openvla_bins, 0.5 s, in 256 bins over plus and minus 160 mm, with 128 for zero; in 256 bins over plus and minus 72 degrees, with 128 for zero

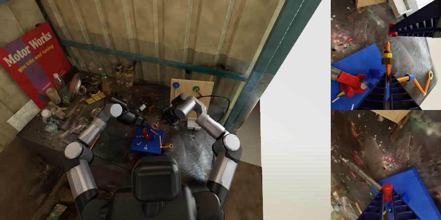R -13 72 1107, -39 27 88, 63 77 5, 15. L -84 113 1074, 73 36 58, 61 3 -79, 7. Camera 1040, 0 -63 -78

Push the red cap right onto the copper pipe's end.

121 124 131 129 126 126 0 128 128 128 128 128 128 0
